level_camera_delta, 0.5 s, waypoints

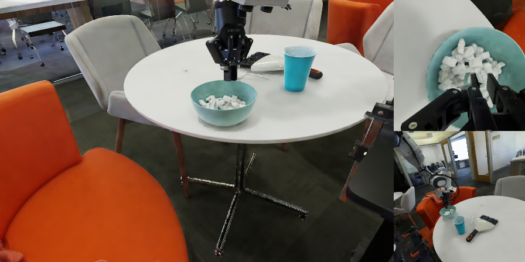R 67 256 593, -1 96 -26, -79 -17 -58, 17. Camera 372, -4 58 82, 100 7 0

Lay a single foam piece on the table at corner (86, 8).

R532569482494509498501
